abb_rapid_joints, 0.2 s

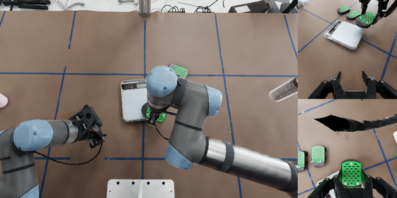R joints 26 -49 96 -97 107 182, 381 -60 83, 0 -1 -100, -94 35 0, 65. L joints -18 -102 -109 -124 -92 -24, 319 175 55, 21 -31 -93, -82 -57 0, 71. Camera 192 -21 786, 33 -1 -94, 0 -100 1
T_ROB_R: MoveAbsJ [25.9,-49.1,96.1,-96.9,107.1,182.1], vmax, fine, tool0;
T_ROB_R: g_MoveTo 65.5;
T_ROB_L: MoveAbsJ [-18.1,-102.0,-108.9,-123.8,-92.1,-24.4], vmax, fine, tool0;
T_ROB_L: g_MoveTo 71.2;

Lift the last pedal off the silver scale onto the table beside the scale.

T_ROB_R: MoveAbsJ [22.0,-61.3,108.1,-95.9,104.5,185.2], vmax, fine, tool0;
T_ROB_R: g_MoveTo 49.6;
